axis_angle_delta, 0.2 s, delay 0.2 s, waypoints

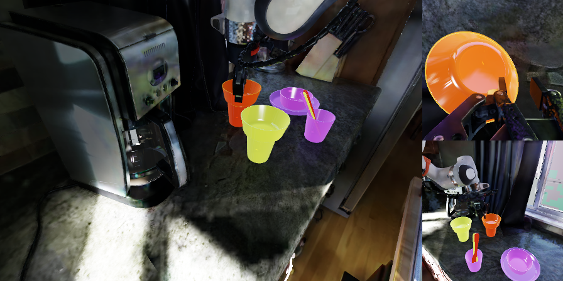R 592 37 135, 10 -21 -97, -50 84 -23, 34. Camera 258 540 422, 52 -60 -61, -75 -67 2

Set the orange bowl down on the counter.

position: 0.0 -0.3 -1.0; rotation: -0.23 -0.94 -0.26 1.4; gripper: 3.4
